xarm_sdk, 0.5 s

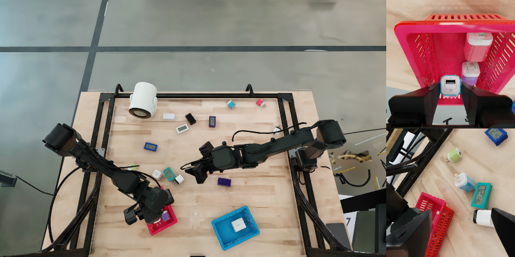R -49 28 151, 1 86 -51, 64 -40 -66, 54. L -217 170 53, -42 -21 -88, 45 -89 0, 28. Camera -292 21 1027, 43 0 -91, 0 -100 0
right.set_servo_cartesian([-49.1, 27.5, 150.7, -127.9, -33.7, 22.9])
right.set_gripper_position(571)
left.set_servo_cartesian([-217.3, 169.5, 53.1, -179.9, 28.2, 26.6])
left.set_gripper_position(301)

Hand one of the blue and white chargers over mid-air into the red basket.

right.set_servo_cartesian([-49.0, 27.5, 150.7, -127.9, -33.7, 22.9])
right.set_gripper_position(577)
left.set_servo_cartesian([-216.9, 170.7, 59.2, -179.9, 28.3, 26.6])
left.set_gripper_position(462)
